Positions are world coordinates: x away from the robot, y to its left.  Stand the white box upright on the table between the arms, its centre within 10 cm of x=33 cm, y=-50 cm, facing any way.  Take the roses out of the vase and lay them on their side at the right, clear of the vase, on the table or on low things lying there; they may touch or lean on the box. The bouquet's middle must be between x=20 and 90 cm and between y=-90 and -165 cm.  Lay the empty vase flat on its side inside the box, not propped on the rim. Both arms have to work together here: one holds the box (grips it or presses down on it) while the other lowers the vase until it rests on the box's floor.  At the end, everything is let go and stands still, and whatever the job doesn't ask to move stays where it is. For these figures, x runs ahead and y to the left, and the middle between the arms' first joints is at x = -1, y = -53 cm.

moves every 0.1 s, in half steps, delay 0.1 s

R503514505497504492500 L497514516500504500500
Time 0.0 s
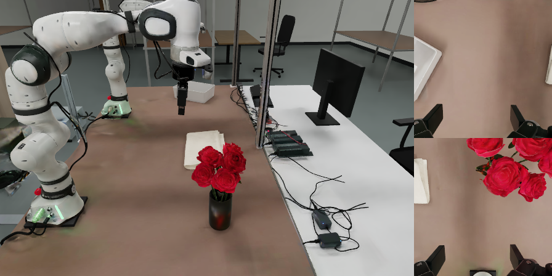C530 R482601467491600503506503400087e373557466 L480612733505600496510496401088e357556732

R506530511490510484500 L492530530503508500500
R507544517485514474500 L488548550503512500495
R496548520481518470500 L485560566506516500495
R483544522481518470500 L479562569507516498495
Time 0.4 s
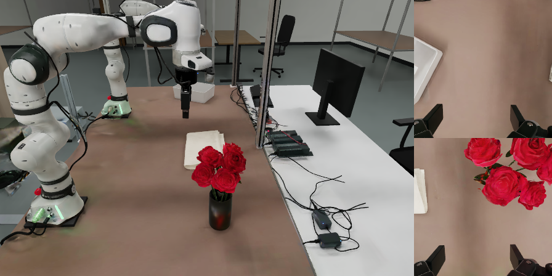C530 R486606468498600500502500400087e370557467 L479616737504600496506496400085e357556732

R477542520479518469500 L474560573507518498495
R477540517479518469500 L471558573508518497495
R480542514481518467500 L467556575510520498495
R479530508486514477500 L471536554508514497500
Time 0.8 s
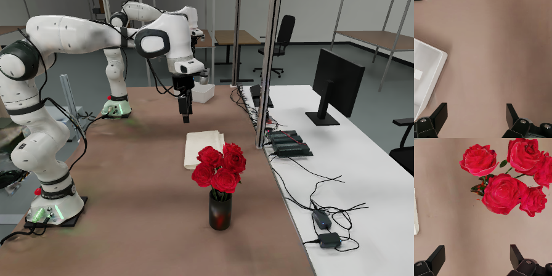C530 R488614472512599491492491401087e360554469 L478627747503600497498497400078e357556733

R481530507486514477500 L471536554508514497500
R488530508485516474500 L471540557508516497500
R492534512482516469500 L469548569511518496500
R488524511487512475500 L472536553508514497500
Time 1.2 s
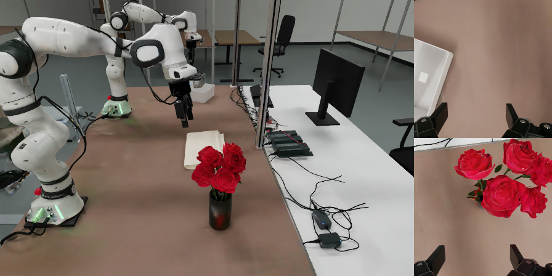C530 R488620474522596483484486402087e354554471 L476635755503600499491499400078e356555734

R485526511487512475500 L471538554508514497492
R486524509485514474500 L470540559508518497492
R491530511482516469500 L469546569510520498492
R488520508487512475500 L472532553508514497500
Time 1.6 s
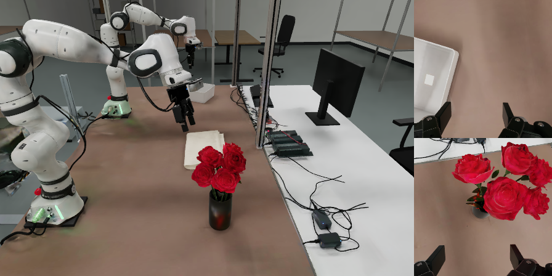C530 R489626476531592475476482405087e350554472 L473643763503600501484501401070e355555735

R488524508487512475500 L474536554508514497500
R492522503487514473500 L474540557510516498500
R497526503484516467500 L473550567510520498500
R493518502487512475500 L478536553508514499500
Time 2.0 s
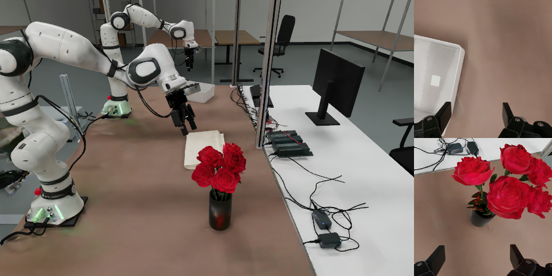C530 R490632479539586466468478408087e349554473 L471650771503600503478503403069e355555736

R492520503488512477500 L481540555508514499492
R496520502487514473500 L483546559508516499492
R502524504485516468500 L483556568508520499492
R499520504490512475500 L487546555508516499500
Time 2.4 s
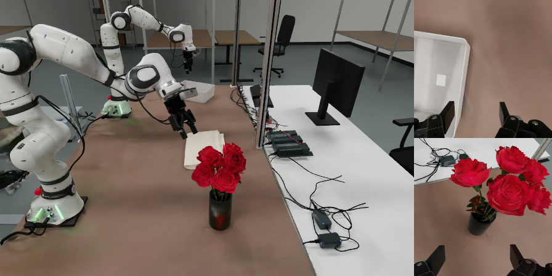C530 R490637481546578457459476412087e349554475 L467657778504600505471505404061e355556737

R502526510490512475500 L486548559508516499500
R509530511488512474500 L487550563508516499500
R515538513488514471500 L485554566508518499500
R515554519484518467500 L485554566508516499494
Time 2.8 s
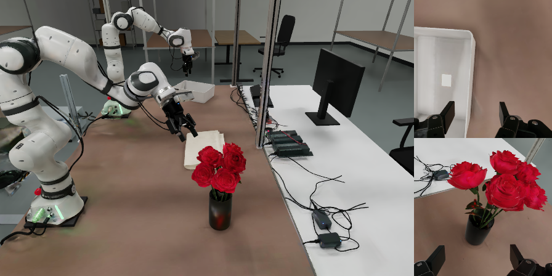C530 R489641483553568449450476417087e350554477 L465665786504600506464507407061e358556739

R517564520482522463500 L486552565509516502494
R520570526480524459500 L490534545507512501494
R523574528480524459500 L496518529506508500500
R532574528480524459500 L500504516506506500500
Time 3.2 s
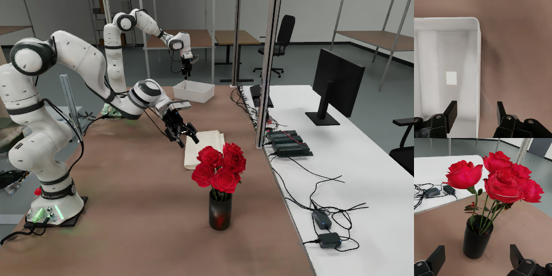C530 R489650485558550436437478425087e361556478 L463672794504600508459509409055e361557741

R540574527481524457500 L499498510506504500500
R546578517481526457500 L499496510506504500500
R550584507481526457500 L501496508504504498500
R556580485483524461500 L501496508504504498500
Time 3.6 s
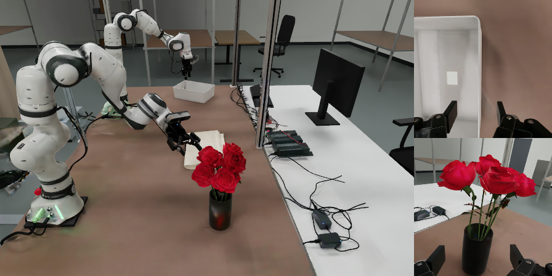C530 R492661486558526423423486438087e386564477 L463673794504600508459509409055e361558741

R555568471485520466500 L501496508
R552552465488516471500 L499496507
R542530470488514477500 L499496507
R534512476490510481500 L499496507
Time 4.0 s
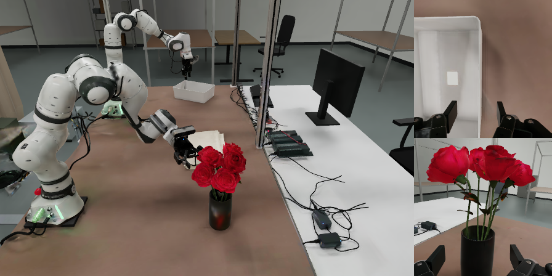C530 R498672481553513417417492445087e403576479 L463673794504600508459509409055e361558741

R527500484493506483500 L499496507
R523496488495504485500 L499496507
R520496489495504488500 L496496507
R518496489495502488500 L496498505
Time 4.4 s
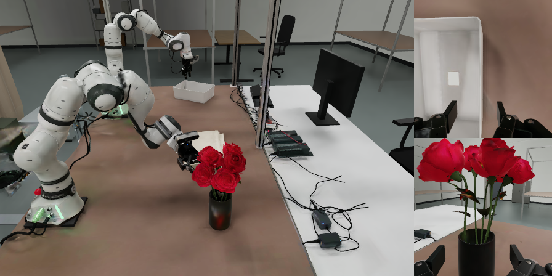C530 R501674477551508414414496449087e408581480 L464673795505600509458510410055e361558741

R516498490495502490500 L495498503
R515500492495502490500 L496498502
R515500492495502490500 L496498502
R513498498495502490500 L496498502
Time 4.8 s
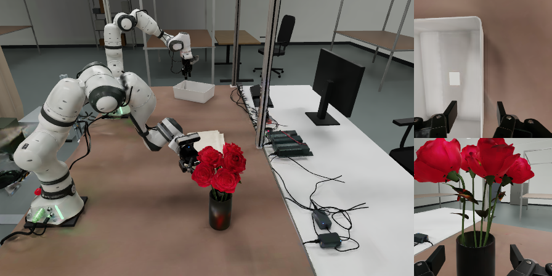C530 R503675474549505413413497450087e409583480 L464673795505599509457510410055e361558741

R511498502497500492500 L496498502
R509496505498500493500 L496498502
R508494507498500493500 L496498502
R508490507497500495500 L496496502
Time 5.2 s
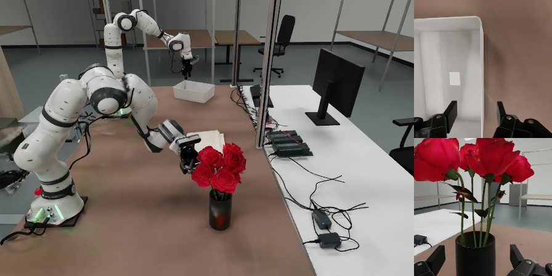C530 R503676473549504413413498451087e410584480 L464673795505599510457511410055e361558741

R508490507497500495500 L496496502
R506492505497498495500 L497496500
R506494505497498495500 L497496500
R506494505497498495500 L498496499
R506494505497500495500 L498496499
R506492505497500495500 L498496499
R506492505497500495500 L498496499
R506492505497500495500
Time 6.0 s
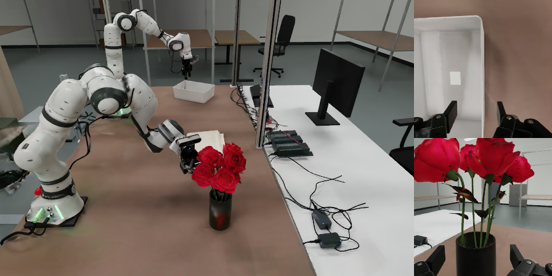C530 R503676474549504413413498451087e410584480 L464672795505599510457511410055e361557741

R506494505
R506494505
R506496505
R505496504
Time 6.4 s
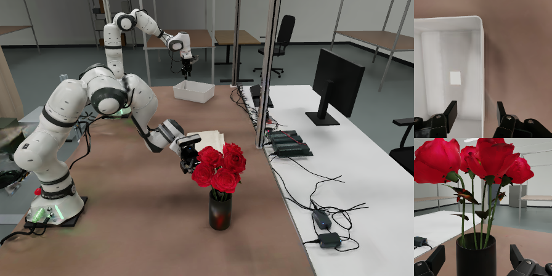C530 R503675474549503413413498451087e411585481 L463672795505599510457511410055e361557741

R505496504
R503496503
R503496503
R503498503
R517500483 L499526502
R530502465 L499552504
